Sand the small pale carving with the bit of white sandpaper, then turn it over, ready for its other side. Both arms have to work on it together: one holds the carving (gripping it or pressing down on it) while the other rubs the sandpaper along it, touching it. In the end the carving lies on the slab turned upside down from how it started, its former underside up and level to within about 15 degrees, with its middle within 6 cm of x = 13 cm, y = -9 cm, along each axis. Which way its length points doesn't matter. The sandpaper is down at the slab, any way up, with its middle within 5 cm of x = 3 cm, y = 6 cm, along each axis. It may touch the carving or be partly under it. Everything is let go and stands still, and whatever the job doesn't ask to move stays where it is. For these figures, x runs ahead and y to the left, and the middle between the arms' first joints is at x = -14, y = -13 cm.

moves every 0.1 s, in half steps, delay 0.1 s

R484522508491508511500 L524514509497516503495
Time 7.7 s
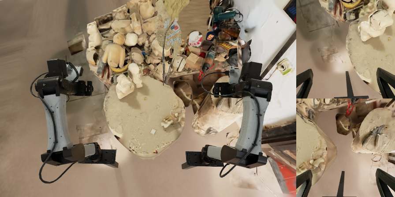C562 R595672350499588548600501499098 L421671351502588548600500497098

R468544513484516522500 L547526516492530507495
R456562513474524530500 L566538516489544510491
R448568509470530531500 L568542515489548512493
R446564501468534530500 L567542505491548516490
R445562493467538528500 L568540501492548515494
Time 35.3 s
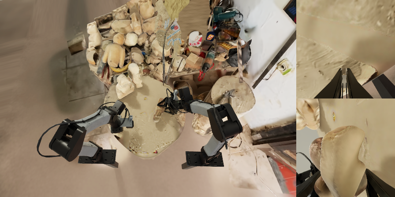C562 R520734355419558513555581480064 L459747323513599498512496401009

hold
R502504499
R502504499
R502504499
R502504499
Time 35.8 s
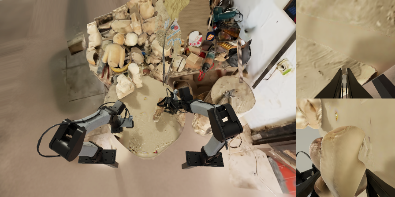C562 R520734355419558513555581479064 L459747323513599497512496401009

R502504499
R502504499
R502504499
R502504499
R492492496513496502490 L500498500500500500523
R484480495527492506490 L500498500500500500523
R477466489541488509490 L500498500500500500529
R478458486550488511490 L501498502500500500512
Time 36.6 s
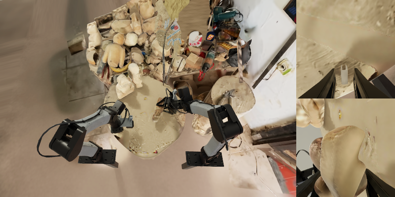C562 R518732354418555514554583485064 L459747323513599497512496401033

R480454484555488513490 L501490502500500500509
R480450485558490514490 L503482501
R482448485558490514490 L503468501
R483446487560492516490 L503454501
R484446489558492516490 L511434503497500492509
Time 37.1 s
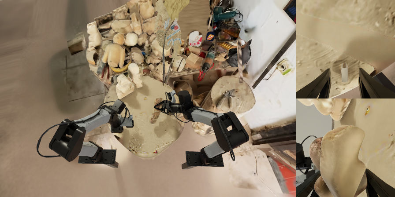C562 R513722348412542521545588516064 L459745324513599497512496401044

R486448490556494515490 L520418502495500485509
R490456495548496511490 L520422497492500482505
R490456495546496512490 L527422493486502477509
R491458492546498512490 L532422489483502474508
R492460490544498511490 L539420489482504470500
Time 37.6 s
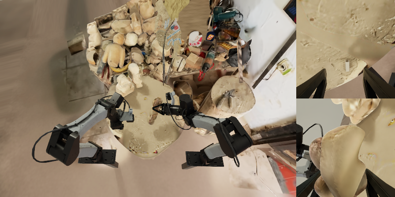C562 R510715345408531524538585538064 L463731327523597496512493401059

R494458487544498513490 L543418490483504468509
R492454490544498513490 L544420487481504468509
R494456489544498513490 L547418489480504467505
R494456487544498513490 L547416490480504467508
R494454487547498514490 L547416490478504467508
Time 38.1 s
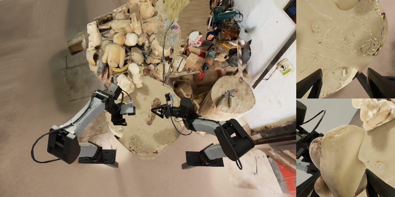C562 R507708341405519524529576557064 L472714329543590488508483402073

R495454485547498514490 L549414490478504467505
R497464492537502511490 L536440488484504476500
R499464492535502511490 L536438488484504476509
R500462487537502511490 L537432490483504474508
R499458484540500512490 L545418496484502470500
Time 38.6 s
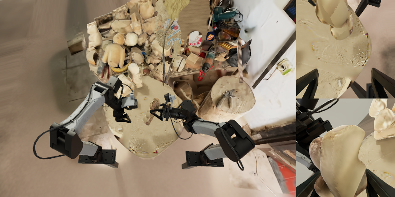C562 R505702338403510522523567571064 L479702329555581481504475403083

R500466487533502510490 L534436493487502475500
R502464487534502512490 L536444488485502475509
R504466486534502512490 L538452487485500475509
R503466484534502514490 L542452492487500475505
R504466486532504513490 L540456493488500477500
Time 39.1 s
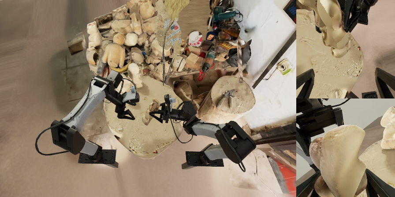C562 R503696334402501519516555582064 L486691330567570477499469405094

R505468484530504513490 L530468494490500484505
R508472485527504512490 L521480493492500490505
R509474489525506513490 L515486493494500494500
R509474490525506511490 L511488494496500495500
R509476490522506509490 L511490494
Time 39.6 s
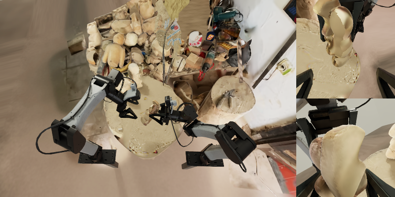C562 R503692331401494516511546588064 L488688330571566475498467406098

R509476490520506510490 L511490494
R509478490520506510490 L509492497
R508486493516508509490 L506494498
R510490499513508506490 L503498501
R509494503510508505490
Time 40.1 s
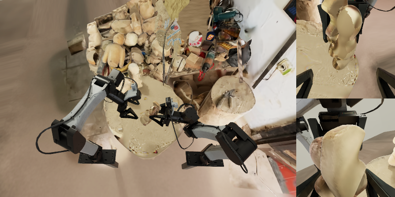C562 R503689328402489514508539592064 L490687329572564474497465406098

R511494507508510504490
R509496508506510504490
R509496508506510504490
R508498506505508503490
R506498506503506503490
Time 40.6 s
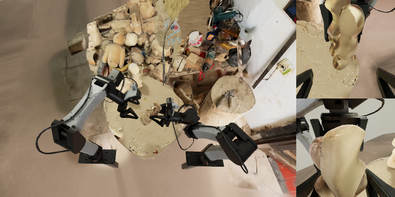C562 R504688328402487516510536593064 L490687329572564474497465406098

R504498505
hold
hold
R498504501
R498506501
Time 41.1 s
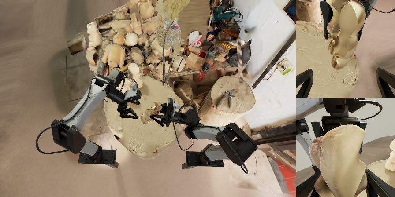C562 R504687329403485517511535593064 L490687329572564474497466406098

R498506501
R498506501
R498506501
R498506501
R500506500
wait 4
L520522497500506494500
L537540496503510489500
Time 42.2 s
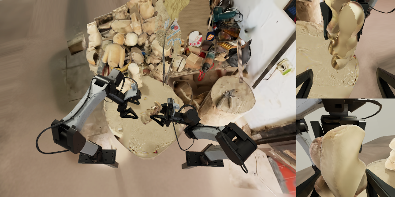C562 R504688329403486517511535593064 L490687329572564474497466406098

L547552495501512485500
L539538502502508487500
L537524504503504489500
L534516501503500491500
L534518495502500493500
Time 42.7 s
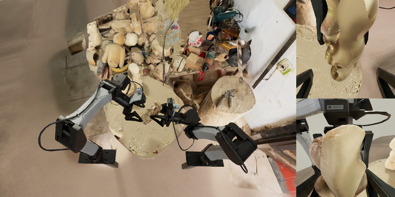C562 R504688329402486517511535593064 L497696327574561470489467406098

L528516495
L523508499
L518506498
L516506497
L516506497
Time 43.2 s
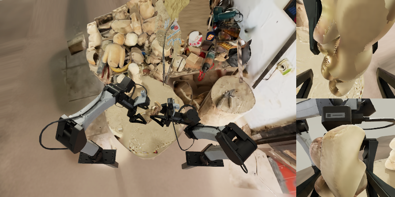C562 R504688329402486517511535593064 L501699326574560469488466407098

L514504497
L510502499
L506502500
L503500501504498499491
L500498500504498499491
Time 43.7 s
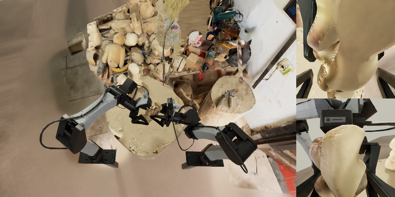C562 R504688329402486517511535593063 L504700326575559469488466407095

L500500500502498499482
L499498498504500499482
L499498498504500499482
L498496501504500499482
L498498501502500499482
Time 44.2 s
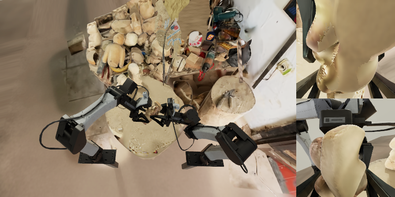C562 R504688329403486518512536593063 L504700325575559469488466407063

L499498504502500499482
L499500504502500499482
L501500502502500499491
L501500502502500499491
L501500502502500499491
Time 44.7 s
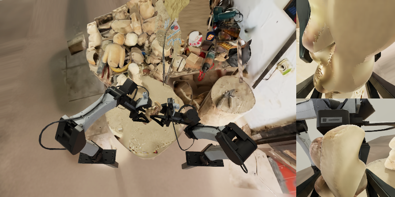C562 R504688329403486518512536593063 L504700325575559469488466407063

hold
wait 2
R500498500500500500535
R500498500500500500535
R500498500500500500523
R501498502 L501496497
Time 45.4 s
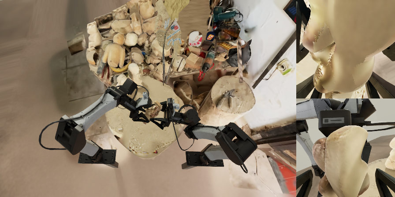C562 R504688329402486517511536593097 L504701326575560471489468406063

L501496496
L501496496
L501496497
L501496497
R510500499 L501496497
R522502497 L501496497
R547506490 L499496498
R570514487 L499496498
R582516481 L501496497
R585514476 L501496497
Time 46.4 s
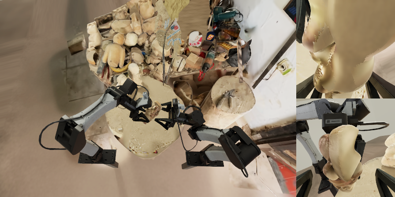C562 R514689329403486520514536592097 L504700326575559471489467406063

R559508476502492499500 L499496498
R538506481499490498500 L492520509505498515490
R525508487495490497500 L485540520511496528490
R518512490495494497500 L475556532518492542490
R513510494495496497500 L467564541525490549490
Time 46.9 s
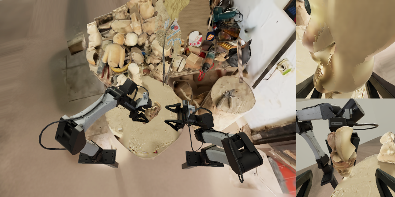C562 R523690327403486518512536592097 L503702326572563472491468406063

R503508491 L462570544527492554490
R503506495 L458572546525492557490
R501506497 L460570549526494559490
R502508499 L460570549527494561490
R502508499 L464570550527496561490
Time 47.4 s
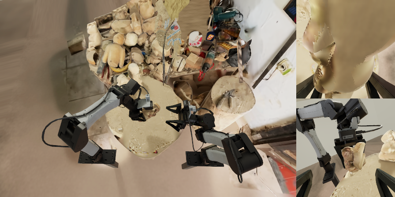C562 R524690326402487516510537592097 L497712332551585485502482402063

R502506499 L466570549527496561490
L470570550527496561490
L473570551529494562490
L475568553531494561490
L475568553531492561490
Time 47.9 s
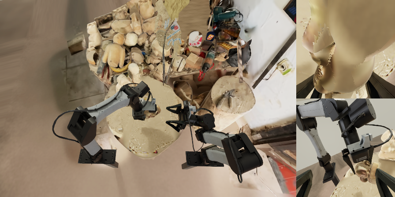C562 R524691326402488516511537592097 L495722337525597495502494400063

L468568555533492561490
L462566557535492560490
L458564552531494549490
L463556546527494537490
L467548541523494526490
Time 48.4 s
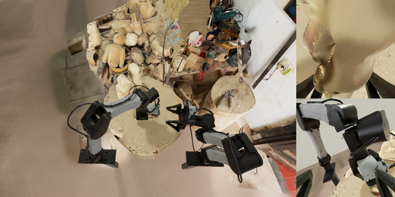C562 R524691326402488516511537592097 L492734343496600509501509400063

L470538529518494521490
L473538522513494519490
L479538518510494516490
L480540515510494516490
L479540511508494516490
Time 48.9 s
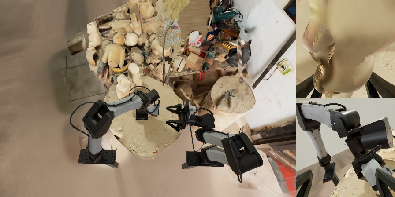C562 R524691326402488516511537592097 L491738346493599513501513401063

L479538511507494515490
L479538511507494515490
L479538511509494514490
L479532511507494515490
L479526511507496515490
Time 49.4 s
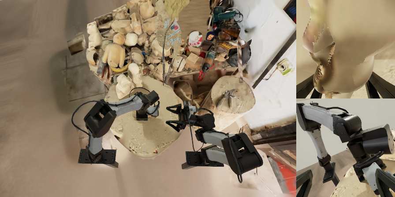C562 R524691326402488516511537592097 L491742346493599513501513401063

L480522511507496515490
L479520511507496515490
L479520511507496515490
L478520510507496515490
L479518507507496515490
